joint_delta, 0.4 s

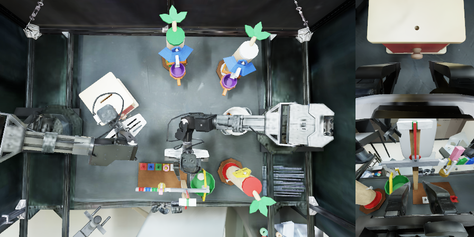R joints -5 24 15 73 78 -127, -173 -54 133, -94 4 -35, 4 100 0, 33. L joints -9 7 19 -159 -89 38, 28 176 116, 41 31 -86, 61 -79 0, 41. Camera 2 -3 852, 6 -3 -100, 0 -100 3

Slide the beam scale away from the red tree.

R501501493497504505501 L478373533491408519501
